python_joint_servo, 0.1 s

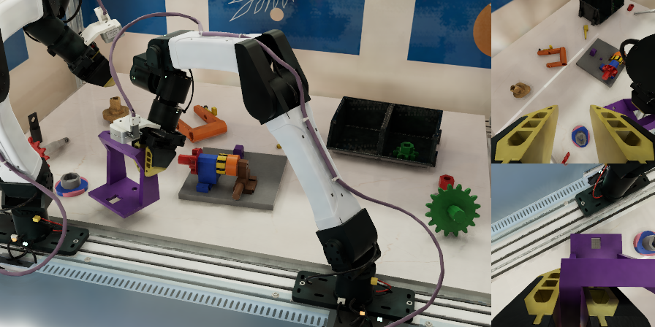R joints 62 129 116 -78 -29 -90, 127 118 112, -44 22 -87, 46 89 -1, 12. L joints 9 68 67 -62 34 50, 269 252 229, 45 -49 -74, -74 -67 0, 40. Camera -816 -344 756, 82 23 -52, 27 -96 0
right.servo_j([1.081, 2.244, 2.030, -1.364, -0.512, -1.571])
right.gripper.move(0.012)
left.servo_j([0.156, 1.194, 1.162, -1.086, 0.596, 0.869])
left.gripper.move(0.040)

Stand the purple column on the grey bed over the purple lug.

right.servo_j([1.045, 2.228, 2.031, -1.310, -0.470, -1.599])
right.gripper.move(0.000)
